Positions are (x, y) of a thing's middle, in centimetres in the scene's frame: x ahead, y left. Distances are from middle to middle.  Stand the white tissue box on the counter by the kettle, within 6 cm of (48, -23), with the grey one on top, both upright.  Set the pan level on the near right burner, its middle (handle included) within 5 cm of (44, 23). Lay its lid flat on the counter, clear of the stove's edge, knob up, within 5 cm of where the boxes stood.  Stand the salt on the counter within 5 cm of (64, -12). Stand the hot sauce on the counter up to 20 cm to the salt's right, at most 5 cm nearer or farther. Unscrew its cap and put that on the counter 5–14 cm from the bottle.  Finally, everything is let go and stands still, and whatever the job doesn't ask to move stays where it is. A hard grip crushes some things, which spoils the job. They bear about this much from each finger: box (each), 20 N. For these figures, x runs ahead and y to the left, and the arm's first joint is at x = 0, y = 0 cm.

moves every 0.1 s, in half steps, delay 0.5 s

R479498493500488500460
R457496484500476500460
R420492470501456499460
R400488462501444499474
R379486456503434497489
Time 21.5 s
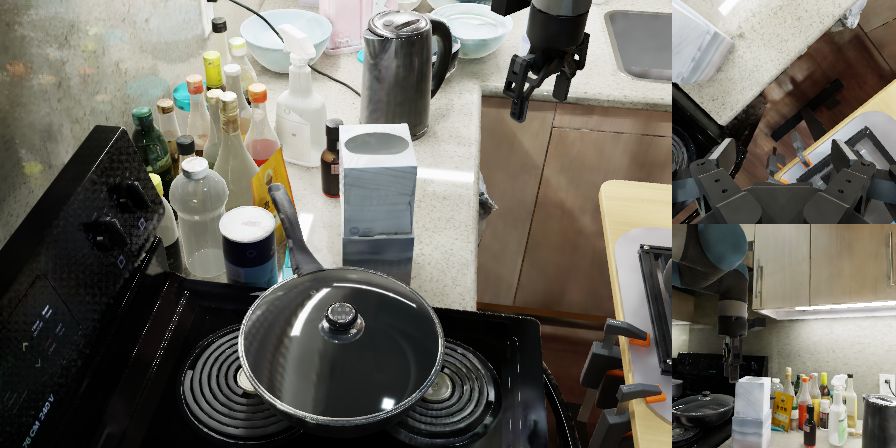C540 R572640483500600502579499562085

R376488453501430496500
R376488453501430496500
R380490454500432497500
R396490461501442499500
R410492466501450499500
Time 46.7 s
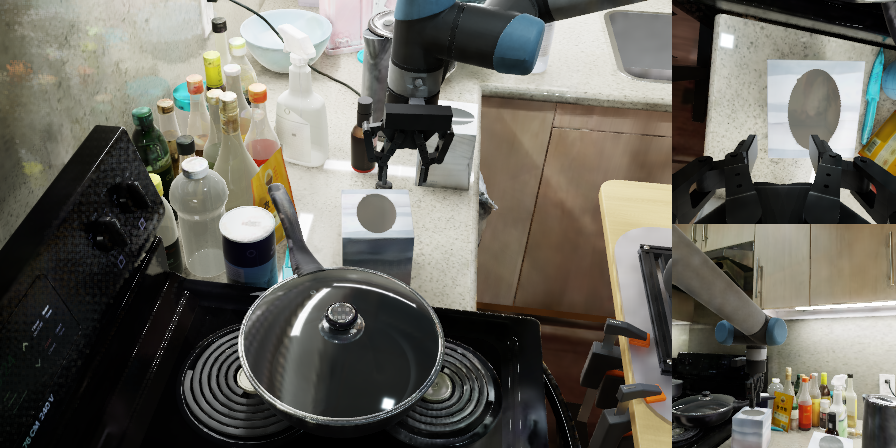C540 R525672481495600500400495498048

R503518497
R503506497501500499478
R503506497501500499478
R503506500501500499479
R501504499499500499493
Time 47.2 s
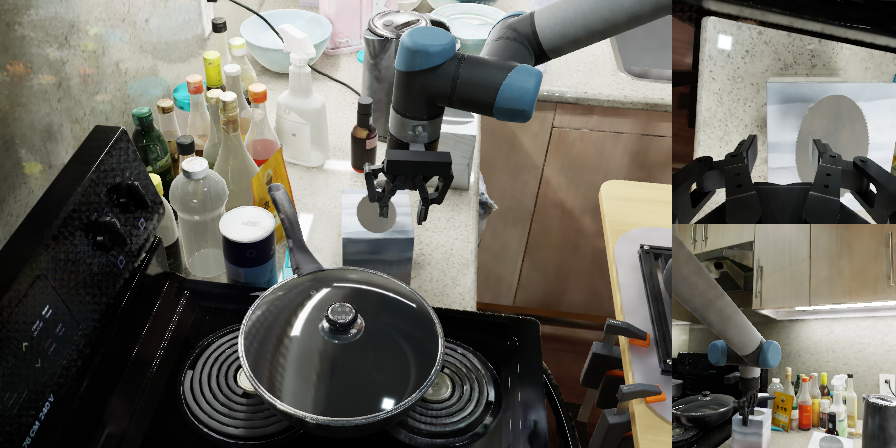C540 R525686477495600500400495499048

hold
hold
hold
hold
hold
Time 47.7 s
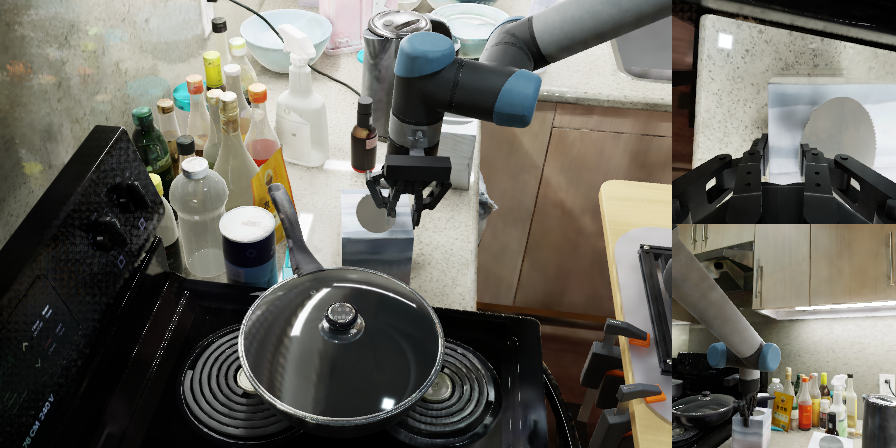C540 R525688477495600500400495499026

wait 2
R499498501500500514500
R499498501500500525500
R501478504500500523500
R504458510499500510500
R504448510
R503454508
R499472504
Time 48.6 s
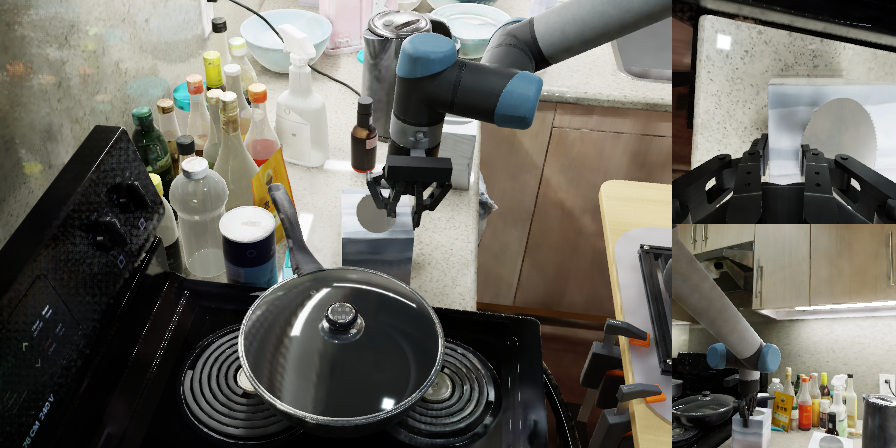C540 R525688477492600500400492499026

R499484504
R499494501
R499494501
R497494500
R497494500
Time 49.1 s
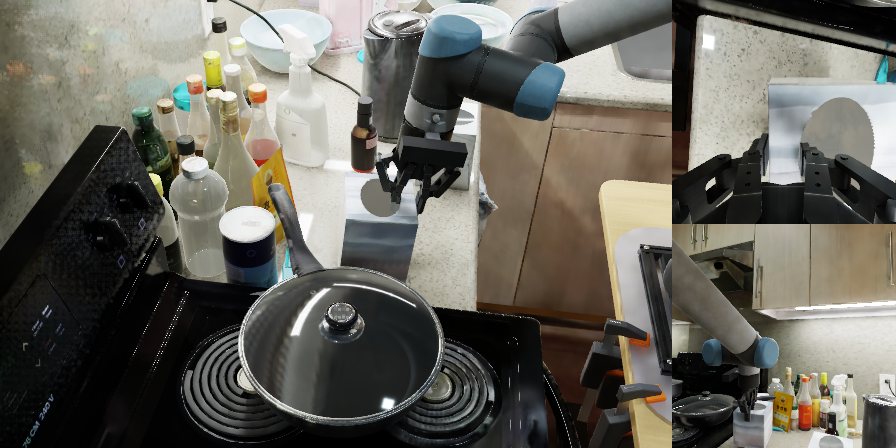C540 R526681478485599499401485499026

R499496499
R500496500
hold
hold
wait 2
R504478510501502499500
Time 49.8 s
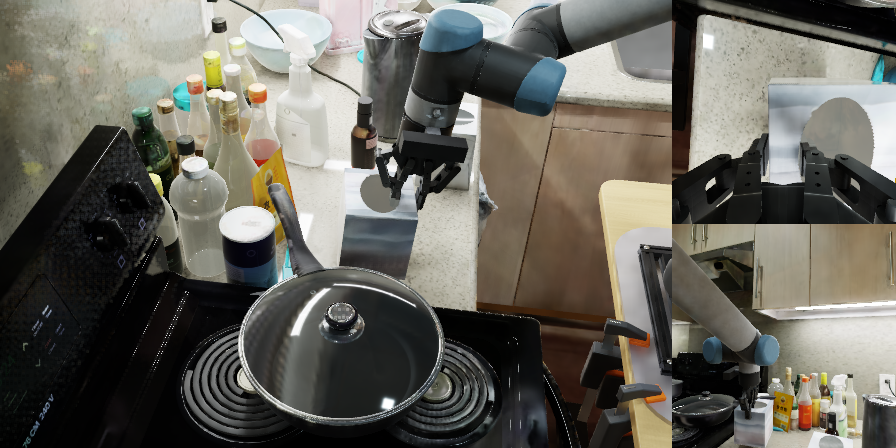C540 R526680479485599499401485499026

R510458518501504499500
R518426534500506497500
R522414541500508497500
R525404552500508494500
R528408555500508494500
R534416566500508494500
R537426571501508496500
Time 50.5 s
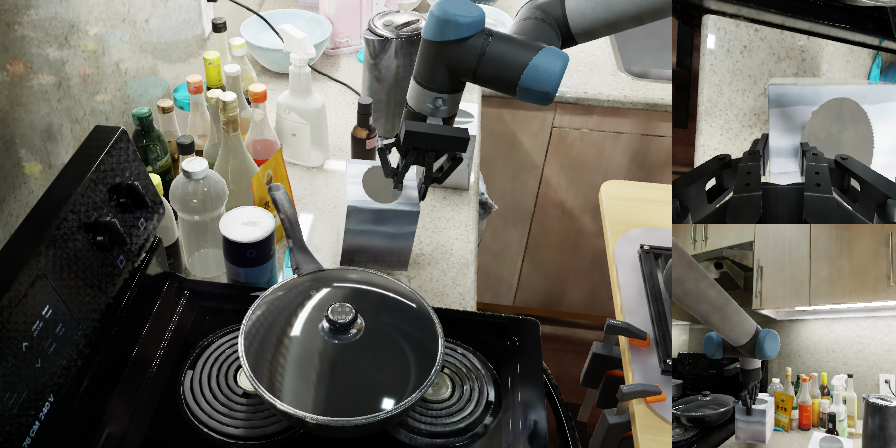C540 R527676480485599500401485500026

R543442583501508496500
R545452588501506496500
R550470595499506496500
R551480597500506497500
R554492599500506497500
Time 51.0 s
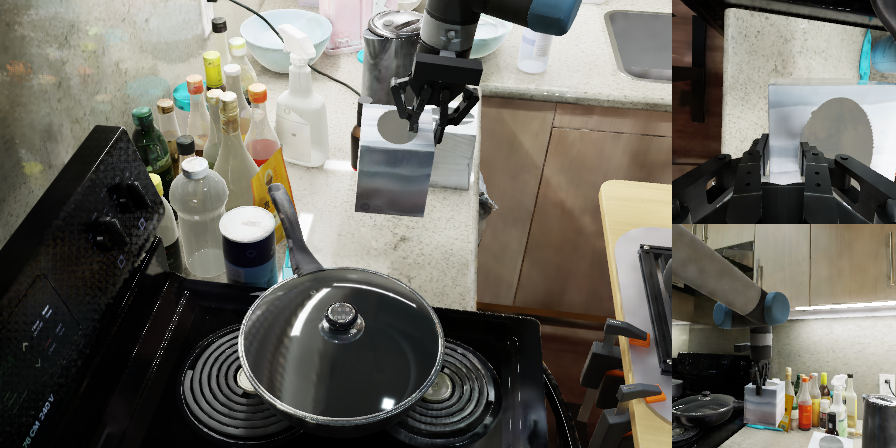C540 R534655492489599500401489507026

R553496598
R554500599499504496500
R553500598499504496500
R553500598500506494500
R551502599501504496500
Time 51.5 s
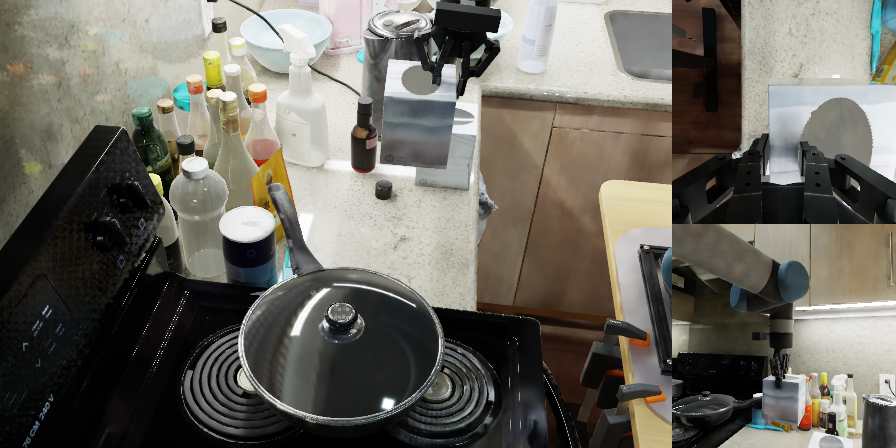C540 R544647512492600500401492512026

R545510585
R537518571500504497500
R525532543
R515542528
R507546510
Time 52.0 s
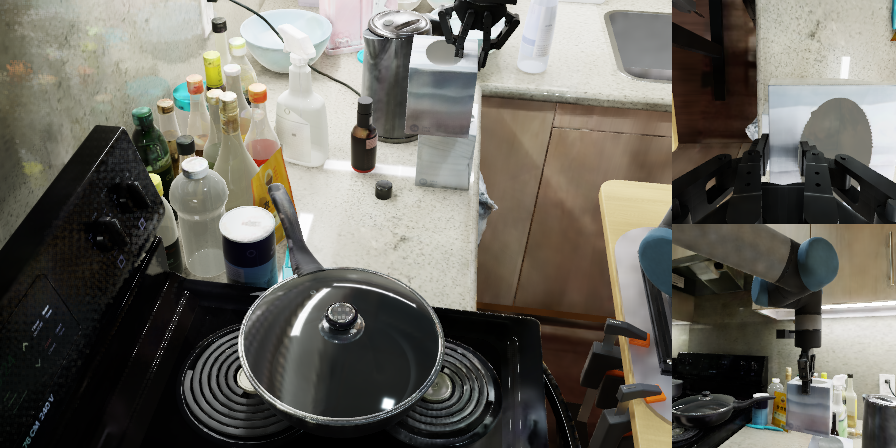C540 R556646534494600501401494515026

R503544506
R501530501499500499514
R501518501499500499514
R503508500499500499514
R503506500
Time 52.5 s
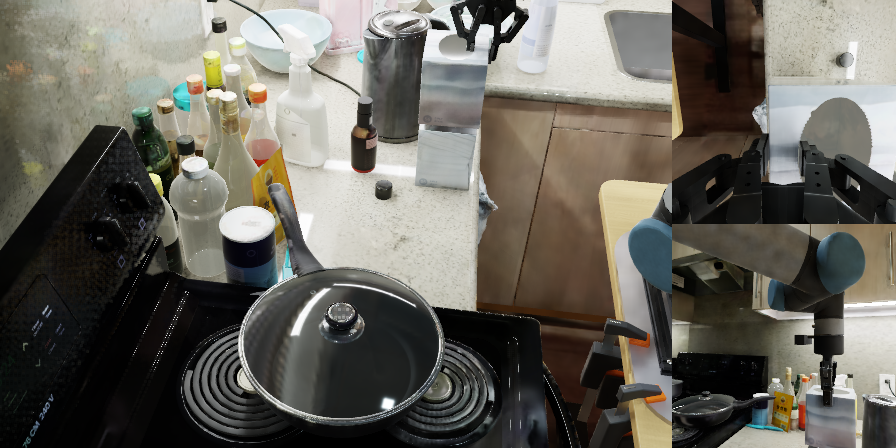C540 R562650546495600501402495517026

R503506500
R503506500
R503504500
hold
hold
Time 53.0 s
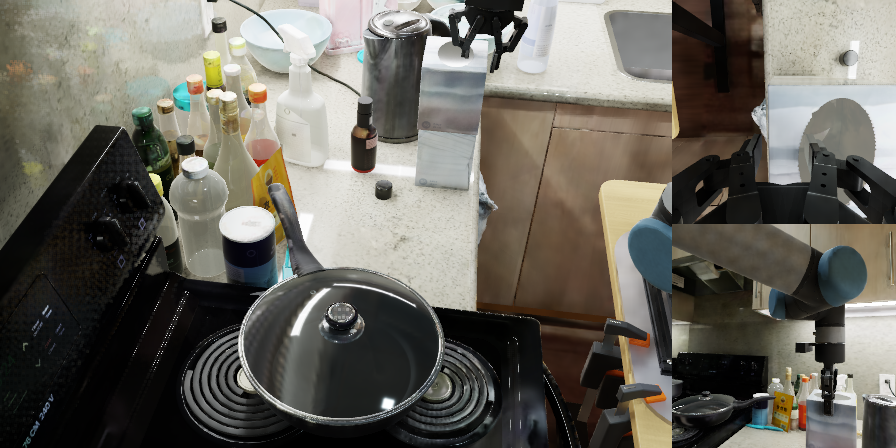C540 R562655546496600501402495517040

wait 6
R500476500
R500452500
R496434490
R493434479
R475458448501500501524
R460480423501500501524
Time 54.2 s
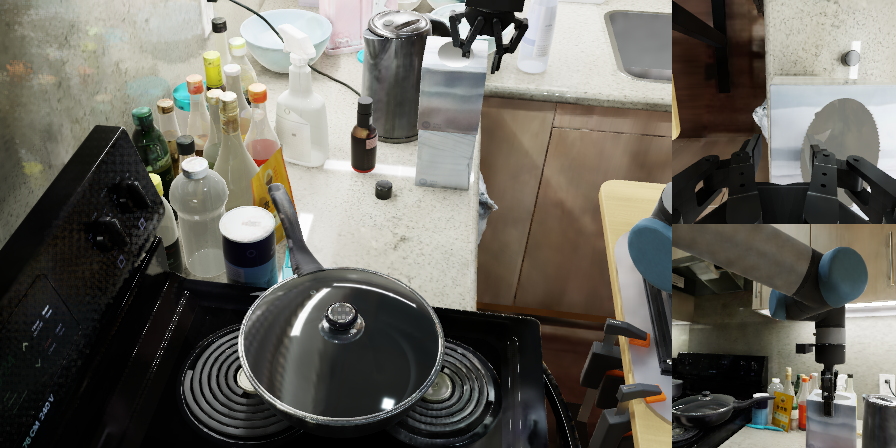C540 R562656546496600501402496517040

R444502394501500501524
R440504381501500499512
R437506372
R437506372
R437508372
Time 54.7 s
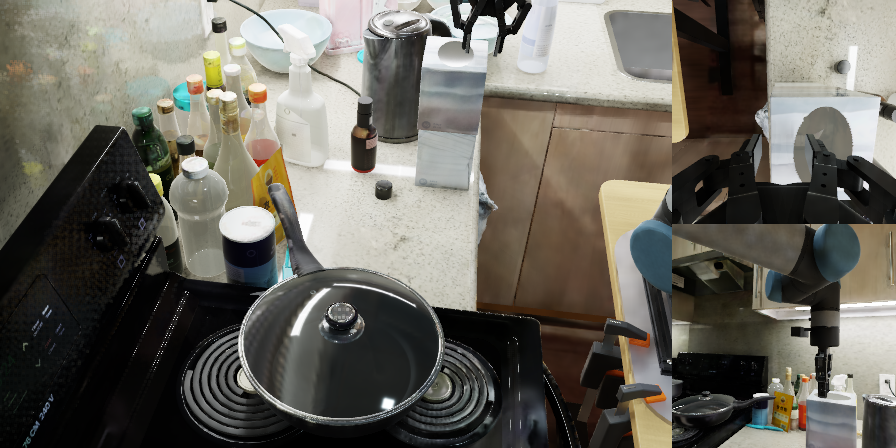C540 R561645543496600500402497517040

R435510371
R435510371
R437510370
R437508372500500500500
R435508371
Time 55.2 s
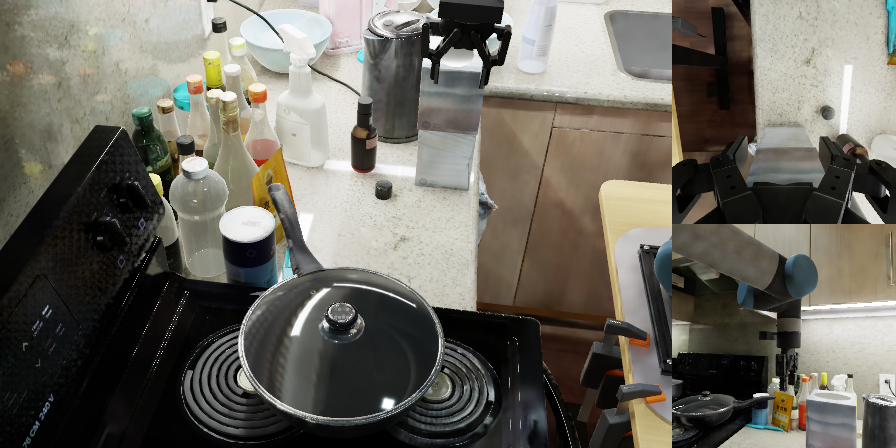C540 R547647514497600500402497517064

R433508374501500499500
R434508372
R434508372
R434508372500500500500
R433508371
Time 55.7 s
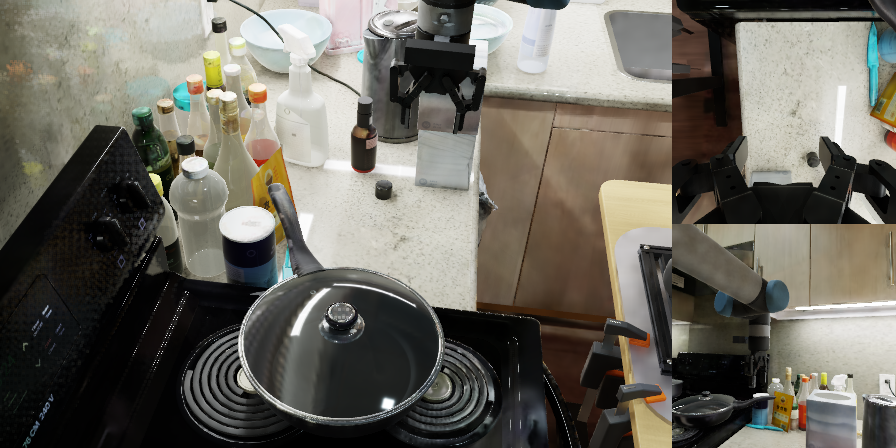C540 R533651485498600500402498517064

R433508371
R437508372500502500500
R437508375
R444506391
R452506406
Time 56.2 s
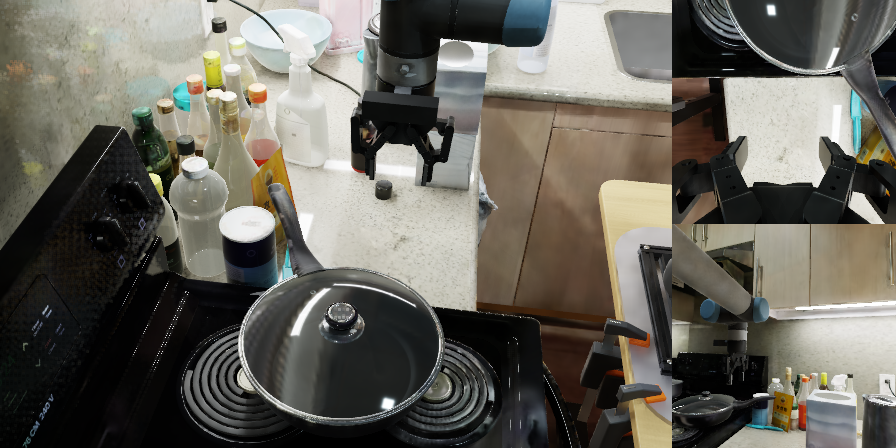C540 R519654457499600501401499517064

R466502434
R475502448
R487498473
R493496485
R497494497
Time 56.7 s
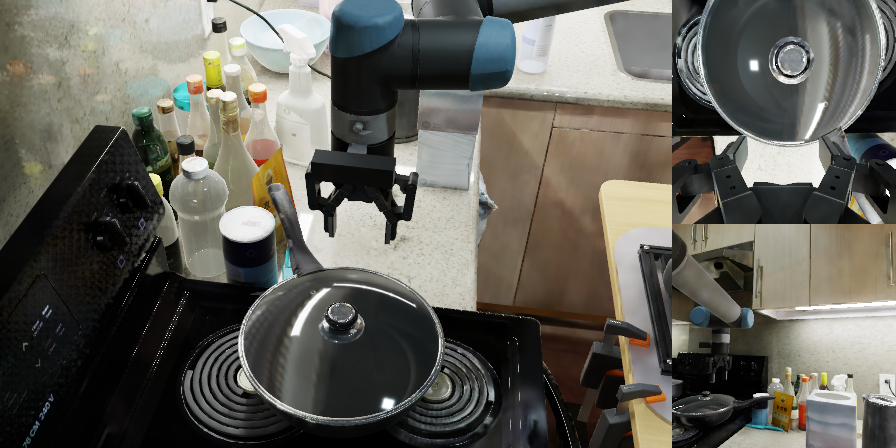C540 R507656432500600501402500518064

R497494497
R497496497
R497496497
R497498497
hold
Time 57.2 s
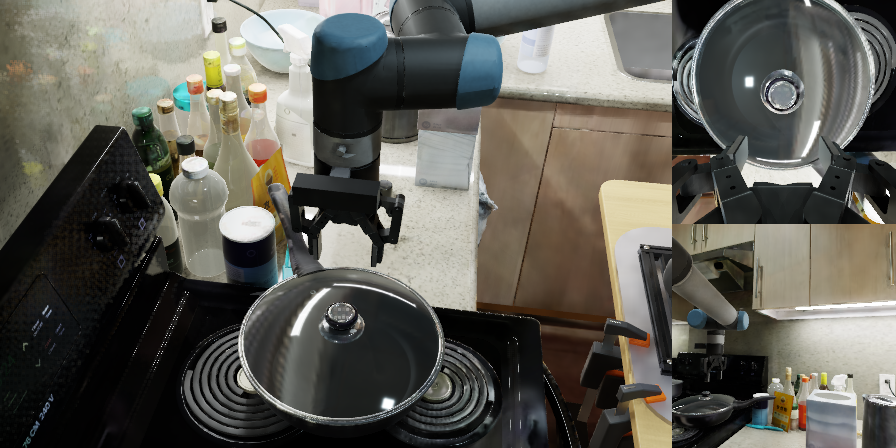C540 R502657423500600501402500518064

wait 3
R498512484
R497526469
R496548455
R496560452
R499570463
R500570477
R503558494
R503546497
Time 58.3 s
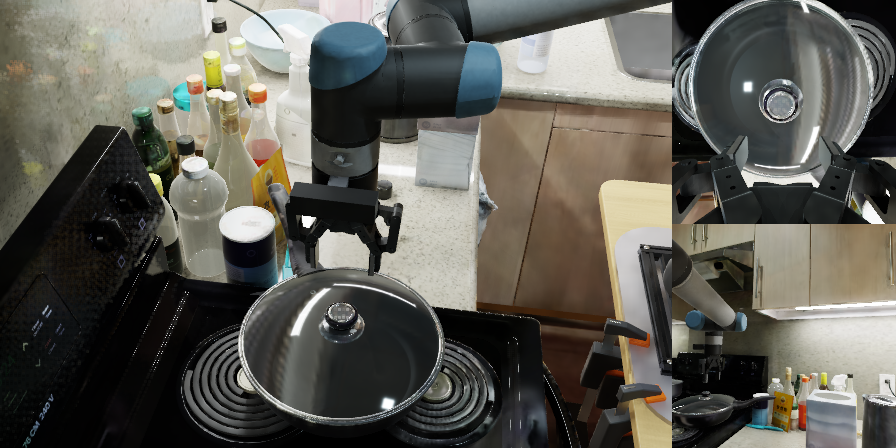C540 R501659419499600501402499518064

R504526501
R504516501
R504506501499500499460
R504506501499500499460
R504504501499500499460
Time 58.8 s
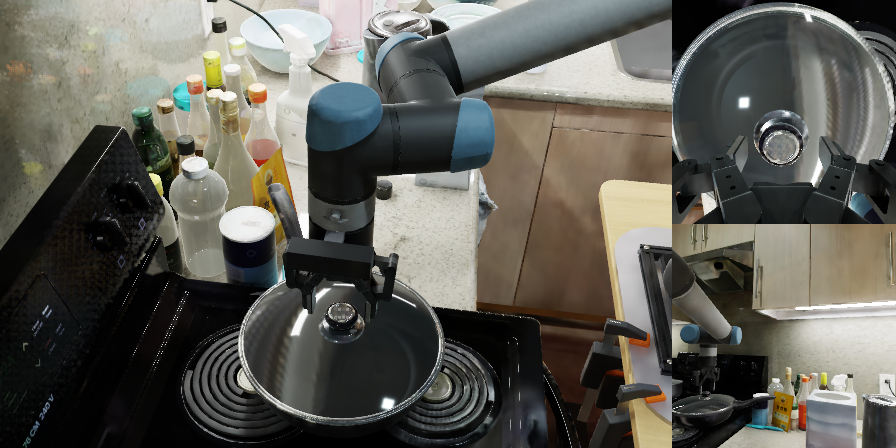C540 R500672413499600500402499518064

R501502501500500497460
R501500501500500500466
R500500500500500500468
R500500500500500500468
R500500500500500497468
